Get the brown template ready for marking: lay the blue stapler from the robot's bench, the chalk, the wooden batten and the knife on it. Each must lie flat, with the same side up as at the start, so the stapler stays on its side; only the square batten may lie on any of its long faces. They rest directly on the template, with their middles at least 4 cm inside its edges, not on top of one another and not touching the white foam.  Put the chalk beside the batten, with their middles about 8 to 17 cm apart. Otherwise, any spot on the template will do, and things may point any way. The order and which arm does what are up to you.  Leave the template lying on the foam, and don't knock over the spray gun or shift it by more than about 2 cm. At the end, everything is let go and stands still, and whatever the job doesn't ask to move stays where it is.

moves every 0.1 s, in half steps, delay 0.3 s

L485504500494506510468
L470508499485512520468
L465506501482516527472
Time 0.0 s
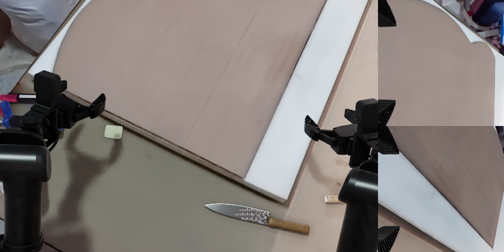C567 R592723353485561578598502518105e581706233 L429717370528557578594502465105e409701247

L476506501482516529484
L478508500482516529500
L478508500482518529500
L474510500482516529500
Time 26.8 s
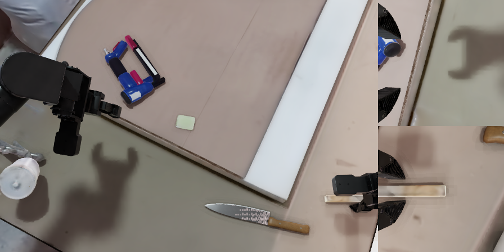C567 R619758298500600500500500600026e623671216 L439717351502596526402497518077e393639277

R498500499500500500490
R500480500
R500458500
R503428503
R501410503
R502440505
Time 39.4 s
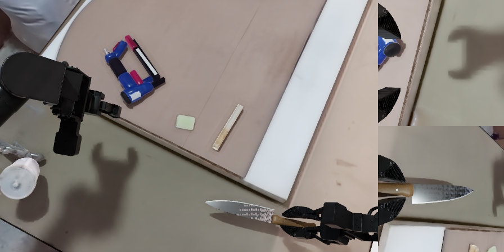C567 R562741281433572516523500597024e631642208 L439717351502596526402497518077e393639277

R499496502
R499496502
R499496502
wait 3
R496484524500502500490
R492470546500504500490
R486464566504508502490
R483468567502512501490
R485474567502514501490
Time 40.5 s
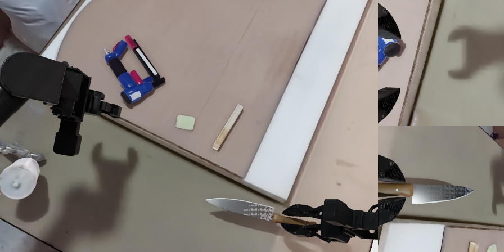C567 R562740282433572515523501597024e631642208 L439717351502596526402497518077e393639277

R483474569502512501490
R485480567502512501490
R486480572502512501490
R486484570502512501490
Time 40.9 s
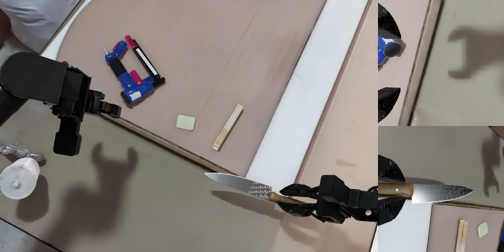C567 R559734296434572522532501595024e630646213 L439717351502596526402497518077e393639277

R485482574503512499490
R486486572502512501490
R483486573502510501490
R486490570500510500490
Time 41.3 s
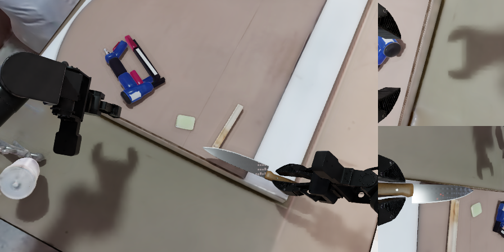C567 R557731310437572528541501591024e629652219 L439717351502596526402497518077e393639277

R486488572502512501490
R486490572502512501490
R484492571502510501490e470540546
R485494574502512501490e468540547
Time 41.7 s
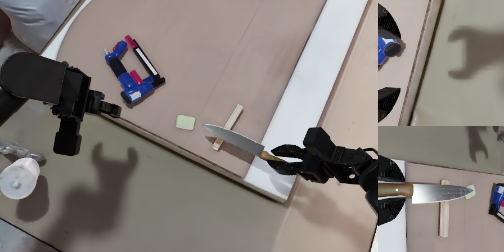C567 R555729322439572532547501588024e626658227 L439717351502596526402497518077e393639277

R484496571502512501490
R486500570500512500490
R486498572500512500490
R488500571500512500490
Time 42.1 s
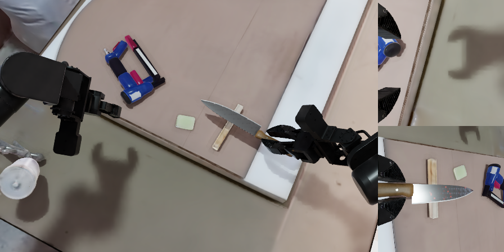C567 R552728338442572538555500584024e620665238 L439717351502596526402497518077e393639277

R486502570500512500490
R486506570500512500490
R485506569500512500490
R487510568501512498490
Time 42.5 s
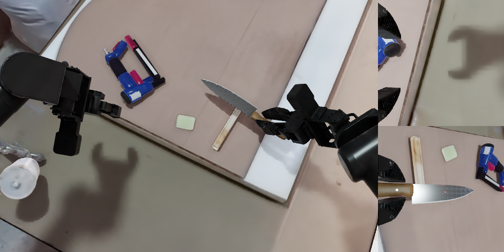C567 R550728350445572542561500579024e614669246 L439717351502596526402497518077e393639277

R487510568501514498490
R486514566500514500490e441516543
R485516567500514500490e438514541
R484520565499514502490
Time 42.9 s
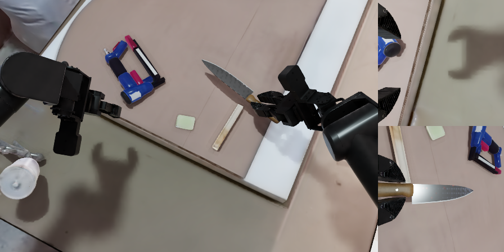C567 R547729366450572548569500573024e603671257 L439717351502596526402497518077e393639277

R487520557500512500490
R493514538500508500490
R493520527
R496524524
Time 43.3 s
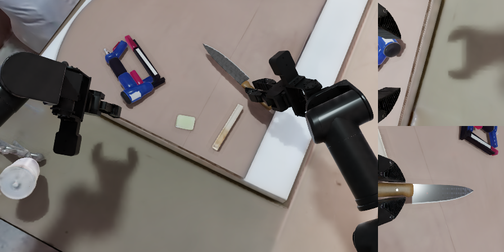C567 R545732379454572552576500566024e592673266 L439717351502596526402497518077e393639277

R494524521
R495518517
R497514514
R498514506
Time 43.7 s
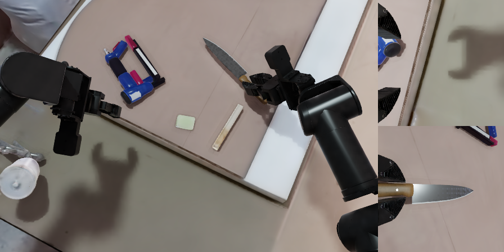C567 R544736385455572554577500564024e585672270 L439717351502596526402497518077e393639277

R497516501
R496518498
R497516497
R499514497
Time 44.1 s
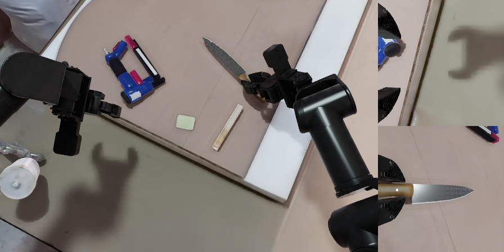C567 R543739388456572554577500563024e581672272 L439717351502596526402497518077e393639277

R498512499
R496510498500500500524
R496508498500500500524
R496506498501500498519
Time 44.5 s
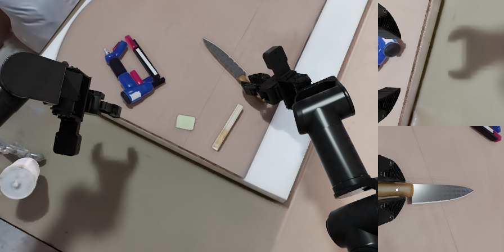C567 R544741388456572554577500563024e580672272 L439717351502596526402497518077e393639277

R497506497499500497508
R497506497
R499504497
hold
